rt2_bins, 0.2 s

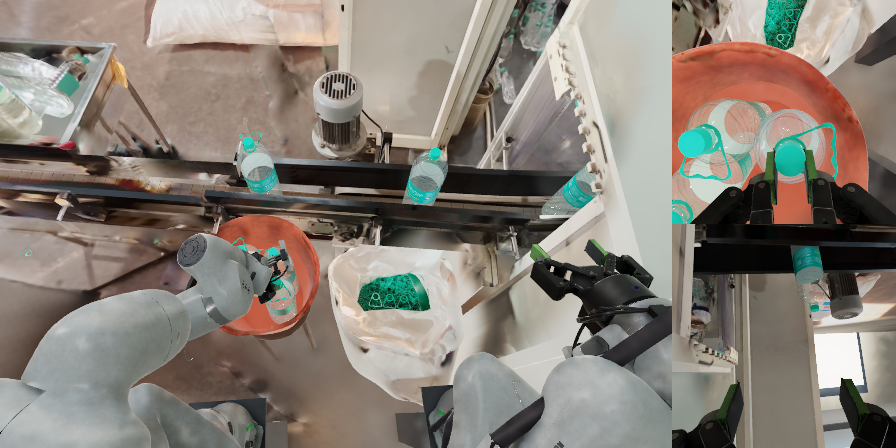R 245 -358 536, 84 3 -54, -2 100 2, 87. L 355 173 116, 10 -32 -94, -96 -27 -1, 27. Camera 24 25 1115, 45 -3 -89, -6 -100 0

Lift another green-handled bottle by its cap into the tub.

0 128 128 128 128 128 128 1 128 128 128 128 128 128 255
